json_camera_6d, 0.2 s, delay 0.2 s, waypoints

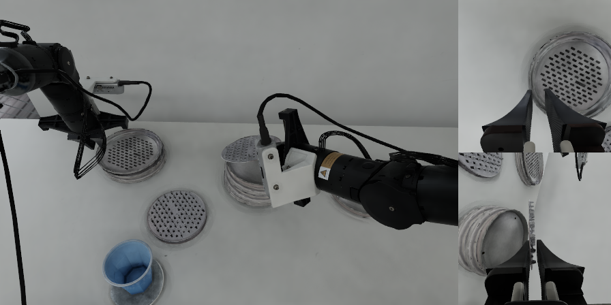R 70 -3 483, -54 -21 81, -24 -89 -39, 10. L -292 -22 598, -6 52 85, 99 -4 10, 16. Camera 496, 3 -70 -71
{"right": {"position": [0.070, -0.003, 0.483], "rotation": [-0.805, 0.409, -0.431, -0.242, -0.888, -0.391], "gripper": 0.010}, "left": {"position": [-0.292, -0.022, 0.598], "rotation": [-0.082, -0.856, 0.511, 0.995, -0.038, 0.096], "gripper": 0.016}}

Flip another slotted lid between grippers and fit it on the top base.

{"right": {"position": [0.084, -0.013, 0.495], "rotation": [-0.832, 0.376, -0.407, -0.231, -0.903, -0.362], "gripper": 0.000}, "left": {"position": [-0.302, -0.034, 0.600], "rotation": [-0.078, -0.865, 0.495, 0.996, -0.042, 0.084], "gripper": 0.016}}
